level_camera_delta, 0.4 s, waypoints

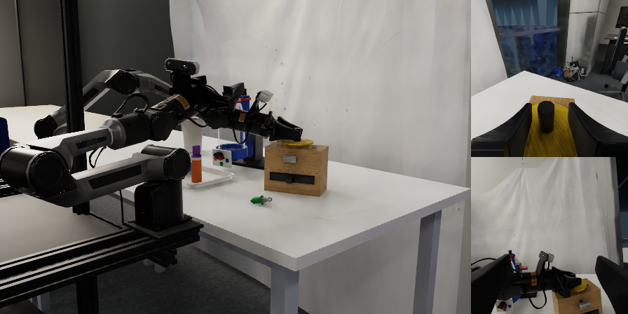R -33 61 1089, 59 -30 75, 80 12 -58, 100. L 158 194 1251, 95 19 -25, -26 2 -97, 44. Camera 349, 0 20 98, 100 0 0

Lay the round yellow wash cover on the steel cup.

L500500500498501499456
